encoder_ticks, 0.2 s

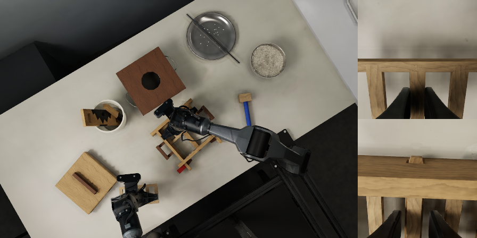R joints 41 127 -98 3 65 28, 332 -8 43, -1 1 -100, 18 -98 -1, 23. L joints -1 77 -36 -6 54 21, 185 254 73, -1 -7 -100, -43 -90 7, 11. Camera 247 52 1331, 8 -5 -100, -52 -86 0
2519,3498,935,2086,2786,2367,23,2041,2923,1641,1977,2660,2292,11

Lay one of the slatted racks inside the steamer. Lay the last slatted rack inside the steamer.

2510,3425,974,2085,2769,2360,24,1955,2960,1572,1955,2690,2158,0
